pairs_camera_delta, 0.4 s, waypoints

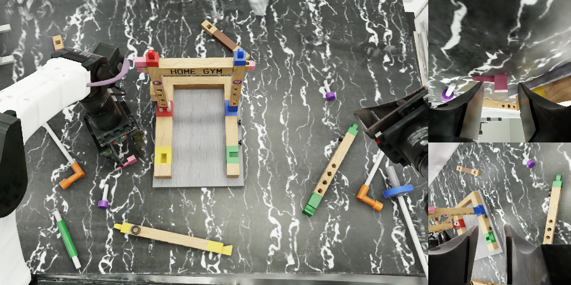R 257 -40 615, -7 -59 80, 70 54 46, 31. L -185 24 819, 13 53 84, 85 -49 18, 39. Camera 803, 2 -34 -94

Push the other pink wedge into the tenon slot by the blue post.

R: position x=+0 y=+0 z=+0 rotation rx=+0.0 ry=+0.1 rz=+0.0 grip=-1 | L: position x=+1 y=+0 z=+0 rotation rx=-0.1 ry=+0.2 rz=-0.1 grip=-37
